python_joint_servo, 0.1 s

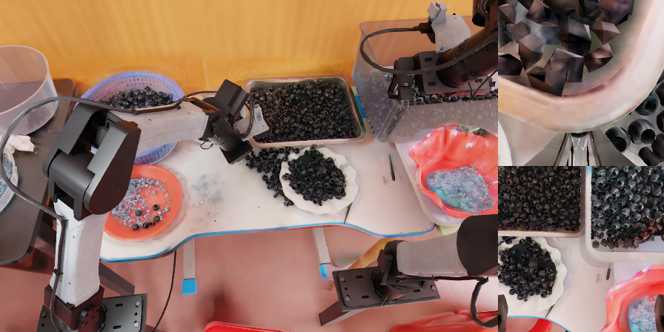R joints -13 77 98 -85 -6 -12, 272 -348 297, 45 1 -89, 0 -100 -1, 98. L joints -40 124 87 -28 8 27, 368 -39 15, 23 -38 -89, -92 -37 -8, 12. Camera -110 5 708, 52 -6 -85, -11 -99 1
right.servo_j([-0.223, 1.347, 1.709, -1.480, -0.111, -0.202])
right.gripper.move(0.098)
left.servo_j([-0.703, 2.167, 1.519, -0.481, 0.139, 0.473])
left.gripper.move(0.012)

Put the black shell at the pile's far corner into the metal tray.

left.servo_j([-0.691, 2.112, 1.513, -0.541, 0.138, 0.487])
left.gripper.move(0.007)
